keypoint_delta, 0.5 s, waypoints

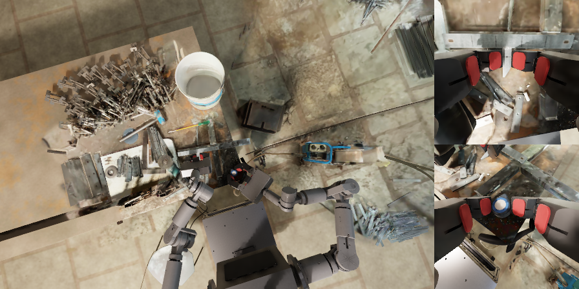R 111 1395 -43, -52 76 38, 60 1 80, 19. L -132 1424 56, -4 93 35, 99 0 11, 2. Camera 1420, 0 100 9, 100 0 0

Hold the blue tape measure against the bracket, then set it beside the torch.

R503512491506499509495499493 L501504501495500499504500500
